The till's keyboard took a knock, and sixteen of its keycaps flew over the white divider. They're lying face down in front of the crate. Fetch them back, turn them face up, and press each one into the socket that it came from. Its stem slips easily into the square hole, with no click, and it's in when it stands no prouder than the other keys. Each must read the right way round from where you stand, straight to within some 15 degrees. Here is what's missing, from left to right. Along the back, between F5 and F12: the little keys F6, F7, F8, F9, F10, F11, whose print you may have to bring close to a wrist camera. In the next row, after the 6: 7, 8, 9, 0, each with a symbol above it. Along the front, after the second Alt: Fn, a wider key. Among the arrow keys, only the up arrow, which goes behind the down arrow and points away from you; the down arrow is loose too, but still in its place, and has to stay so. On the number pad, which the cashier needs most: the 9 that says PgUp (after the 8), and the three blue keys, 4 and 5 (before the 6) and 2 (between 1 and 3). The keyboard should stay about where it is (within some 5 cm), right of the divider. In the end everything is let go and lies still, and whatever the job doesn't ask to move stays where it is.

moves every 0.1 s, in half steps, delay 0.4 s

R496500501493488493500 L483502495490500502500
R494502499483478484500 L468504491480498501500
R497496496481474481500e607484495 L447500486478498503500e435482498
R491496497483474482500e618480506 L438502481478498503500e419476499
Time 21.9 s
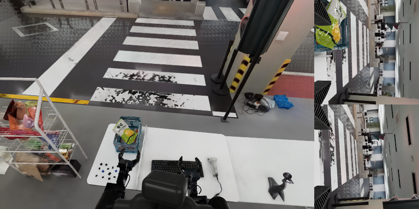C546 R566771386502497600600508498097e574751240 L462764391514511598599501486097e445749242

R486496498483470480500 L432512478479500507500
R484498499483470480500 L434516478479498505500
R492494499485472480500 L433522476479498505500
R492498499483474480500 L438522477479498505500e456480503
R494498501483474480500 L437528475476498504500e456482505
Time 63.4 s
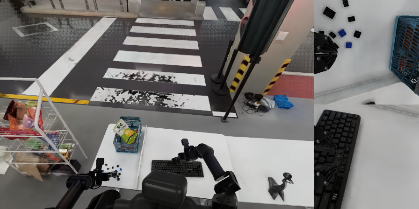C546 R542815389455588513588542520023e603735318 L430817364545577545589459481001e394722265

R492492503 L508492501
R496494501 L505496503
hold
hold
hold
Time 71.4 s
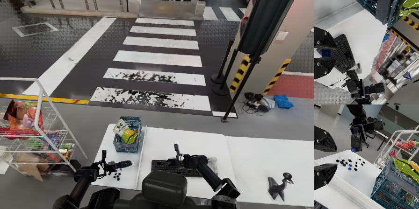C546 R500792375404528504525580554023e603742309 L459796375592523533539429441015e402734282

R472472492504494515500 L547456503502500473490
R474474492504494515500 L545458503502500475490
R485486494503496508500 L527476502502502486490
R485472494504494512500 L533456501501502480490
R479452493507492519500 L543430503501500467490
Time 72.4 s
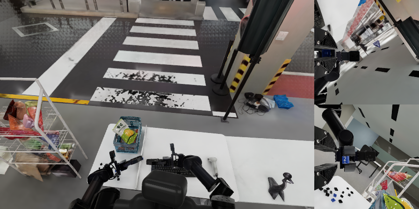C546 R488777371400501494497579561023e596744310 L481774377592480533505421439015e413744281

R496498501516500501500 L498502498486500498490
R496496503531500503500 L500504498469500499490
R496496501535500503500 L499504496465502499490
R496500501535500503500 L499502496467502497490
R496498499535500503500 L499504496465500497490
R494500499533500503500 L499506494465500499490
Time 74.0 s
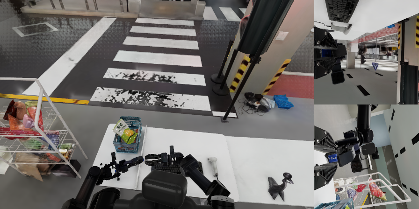C546 R485775373400500494494517598023e593746308 L482775375591502541499400507015e409741281

R492500499
R494500499
hold
R500500502500500500485
R500500502500500500485
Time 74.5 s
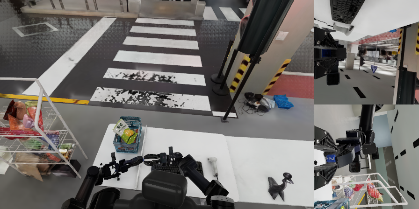C546 R483775373400500494494513599023e591747309 L481776375591504540499401513015e408740282

R500500500502500500488
R498500498500500500494
R498500498500500500494
R500500498500500500494
hold
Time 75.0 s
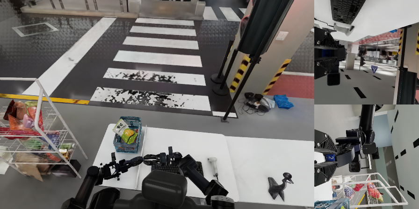C546 R483775373400500494494513599015e590747309 L481776375592504540499401513015e408740282

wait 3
L500500500502500500514
R502500500 L498500500502500500510
R516500501493508491490 L488500498508508511508
R531502507483518480490 L477500496515518520500
R557506503482520478490 L458500501518520522500
R567506502487518480490 L448506502517518520500
R561508503489514483490 L453508499513514516500
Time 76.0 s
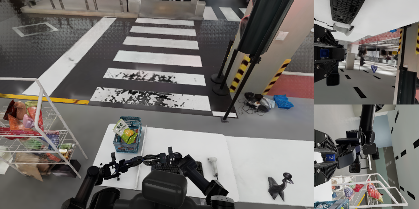C546 R483775373400502495495514599014e592746308 L481777375592505539500401512023e407739283

R559510503488514486490 L456510501510514515500
R566516506485516484490 L451518500513516516500
R564518506489514483490 L454516503511512517500
R562516507489514483490 L456518505513512516500
R565520504485516482490 L452524505513516518500
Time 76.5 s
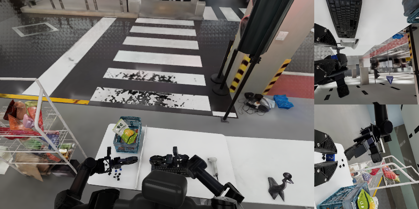C546 R496777374402519509514527595014e609742302 L470778375595516527518402496024e402733290

R560518507487514484490 L458520505510514515500
R560518507489516483490 L459520506512514514500
R568524506487518482490 L452528503513516518500
R561522503489514483490 L458522505511512517500
R559520505489514483490 L460522506510512515500
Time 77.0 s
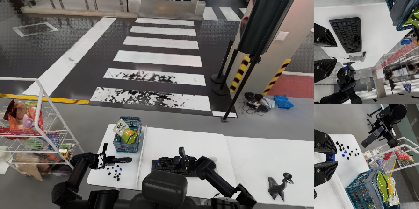C546 R512783374408535518531535588014e620736297 L459783376594528517531407482024e399726297

R566524506485516482490 L454528505513516516500
R562522507487514484490e514488488 L459524506511514517500
R560520509489516483490e512492488 L458524505511512517500
R566524508487518482490 L452528505513514516500
R560522507489514483490 L456526505510512515500
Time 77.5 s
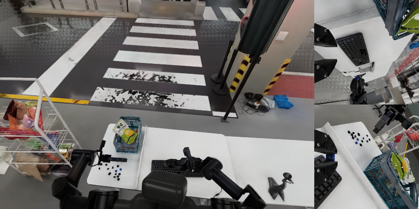C546 R526789374417550525548539579014e627730293 L448789377591540510541415467024e398723302

R560522507489514483490 L460526506510514515500
R566526506485518482490 L458530505513516518500
R562522508489516483490 L462526504512512514500
R560522511489516483490 L462528504510514515500
R566528508485518482490 L456534505511516519500
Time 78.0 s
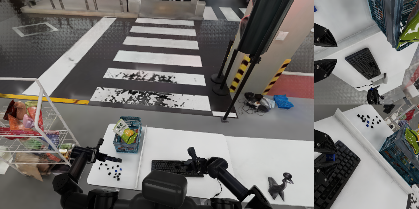C546 R541795375429565529563539567014e630727291 L437796379585552504548426452024e399721306

R560522509490514485490 L466528505510512515500
R558522511490514485490 L462528504510512515500
R568530508487518482490 L456534505513516516500
R558524511489516483490 L464530504510512515500
R556526507487514484490 L464532504510512515500
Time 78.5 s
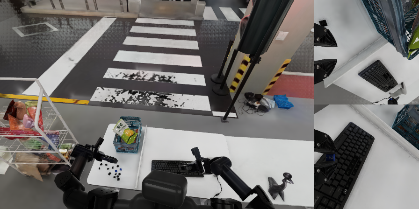C546 R556803375444578528577537552014e631725292 L427803381576565501551441438024e401721309

R562530508485516482490 L458536505513516518500
R556526509489516483490 L464532504510512515500
R554526510490516485490e484514513 L464532504510512515500
R557532505487516484490 L462538504511514517500
R554530508488516486490 L466534501508512515500
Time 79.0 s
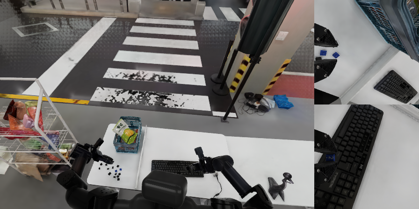C546 R570810375460588525588529538014e630726294 L417811383566575500550456425024e403722312

R544526507487518484490 L470532501511514517500
R535522507485518482490 L472532500513516518500
R521516507488514486490 L482526499508512515500
R522512509487518484490 L485522496511514517500
R521512505485520480490e474502539 L485520496513518520500
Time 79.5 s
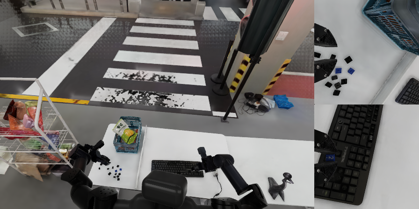C546 R584819375477595519596519522014e626729299 L408820385555583502545472415024e407724316

R511508504490514487490e487492530 L490514489508514515500
R515508506492510489490 L496512490508514515500
R514510502490510489490 L491516491514518522500
R507504503495506493490 L495512491508514515500
R505504503 L500512488499506504500
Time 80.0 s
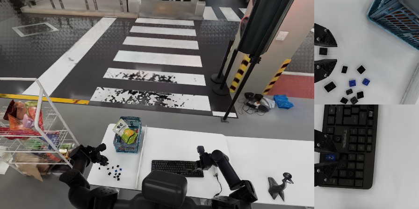C546 R589823375493599508600506506014e619732306 L403825387542591507537490408024e405724313

R509506505 L495512493
R509508503e507488507 L495512495
R507508503e509486509 L493512497
R510504500 L495508497
R506500501 L497504494
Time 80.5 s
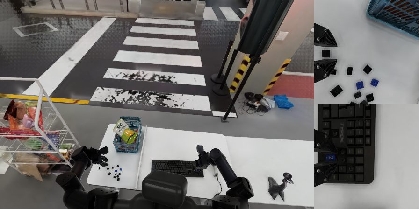C546 R591825375500600504600500501014e616732309 L402828386533594510529500404024e401723309

R505498503 L497502494
R505498503 L497502494
R505498503 L497502494
R505498503 L497502494
R505498503 L497502494
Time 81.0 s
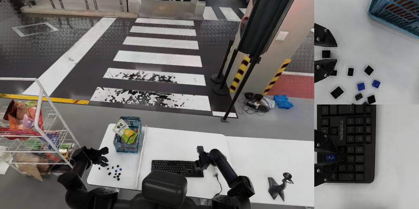C546 R591826375500600504600500501014e617730310 L402829387533594510529500404024e403724310

L497500496
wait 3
R500506498 L500506500
R500510498 L500512500
R497512496 L502512502
R497512494 L503510504
R495510497 L501508504
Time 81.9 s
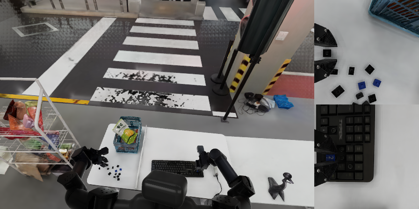C546 R592826376500600504600500501014e617730310 L401829386533594509529500404024e403724310

R497508496 L503504504
R495504497
hold
hold
hold
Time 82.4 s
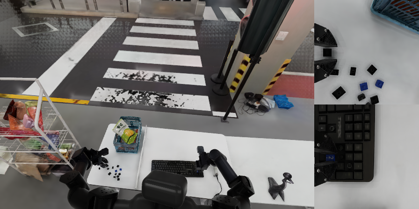C546 R592828376500600505600500501014e617731310 L401832386533594509529499404024e405726312

hold
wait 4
R500500500500500500514 L500500500500500500485
R500500500500500500506 L500500500500500500485
L500500500500500500489
L500500500500500500494
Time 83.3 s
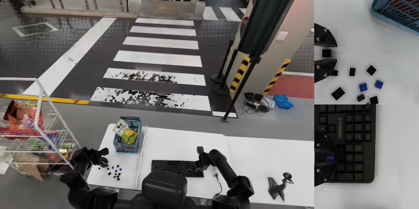C546 R592829375500600504600500501014e617731310 L401832386533594509529500404024e405726312

L500500500500500500494
L500500498500500500494
R500496500
R500492500
R502492502500500500486
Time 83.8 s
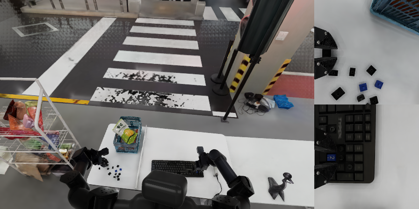C546 R592829375500600504600500501020e617731310 L402832386533594509529500404015e405726312

R505496503500500500486
R503502504500500500491
R503506504
R500508502
R502506502
R502504500
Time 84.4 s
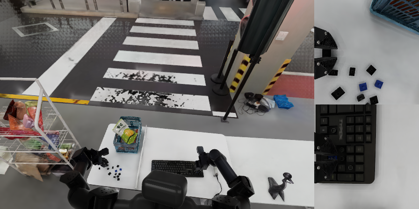C546 R592828375500600504600500501005e617731310 L402832386533594509529500404015e405726312

R502504498
R502504498
R502504498
R502504498
R502504498
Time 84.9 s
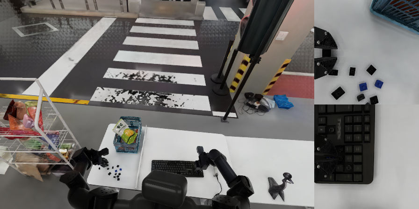C546 R591829376499600504600501501003e617730310 L402832386533594509529500404015e406726312

R502504498
R502504498
R502504498
R502504498
R502504498
R502504498
R502504498
R496488499504496514520 L504486501496494485490
R488472498508490527520 L508472501491490471490
R475464498508488527516 L523464503493486471490
R449466500508490525506 L539462502494486473490
R441472497506490523500 L545468493494492477490
R443474497507490521500 L554472496494494477490
R439474499508490523500 L555470491494494477490
R441478497507492521500 L552474494494494477490
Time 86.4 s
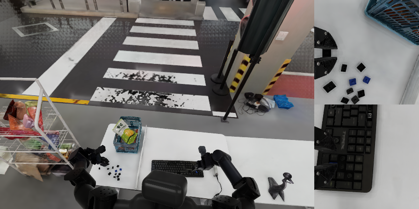C546 R586824375482598509598518508022e622728307 L405826385549587508534489407015e410726318

R443478499507492521500 L551474490492494477490
R437476498508490523500 L556474493492492475490
R441478497505492521500 L553474492494494477490
R441480495505492521500 L549474492495492479490
R435480496508490523500 L553472492494492477490
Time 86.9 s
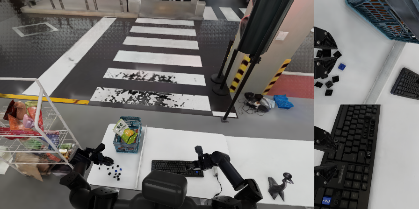C546 R569817375461591512591537517023e624728304 L418819384565575507537476410015e406727311

R439480495507490521500 L551474492494494477490
R439480495505490521500 L551476492492494477490
R435478496506490523500 L558472493492492475490
R437480496508492523500 L555474491494494477490
R439480495507492521500 L553474492494494477490
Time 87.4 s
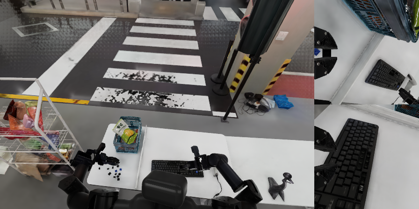C546 R553812374442580513580554527023e623729303 L431812382579560509538463415015e404728306

R436480494506490523500 L556472493494492475490
R437478496506490523500 L553474492494494477490
R441480497505492521500 L551474490492494477490
R437476498508492523500 L556468493492492475490
R441480495505492521500 L554472494494492477490
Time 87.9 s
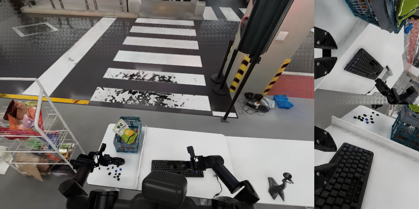C546 R536806373425565512565567537023e621732302 L444804381590543512534450420015e404730302

R440480493505490521500 L551470492494494477490
R437476496508490523500 L551468492494492475490
R441474499507492521500 L549470492494492477490
R441474499505492521500 L549470490492494477490
R439470499506490523500 L551462492494492477490
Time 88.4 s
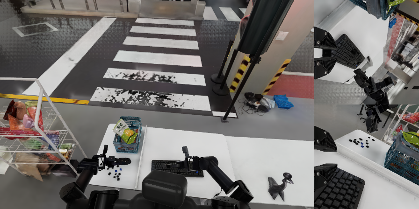C546 R520800372413548509546576546023e616736304 L457797379596524517528439426015e405733298

R443470499507492521500 L547464493494492477490e514522472
R437462500508490525500e455520509 L553456490492492473490e519526469
R425450498509488531500e442522515 L558442493491490467490
R425434500510488535500 L554430494492488465490
R439428499509488533500 L547428493492488465490
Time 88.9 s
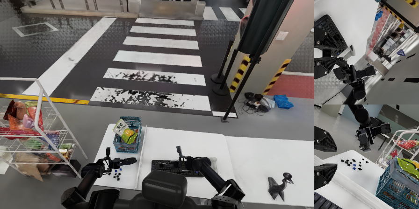C546 R504792371404528503525581554023e608740307 L469788378597505523520430432015e406737292

R468456503505492519500 L527456494495494479490
R490488504 L511488494499500492490
R505504503
hold
hold
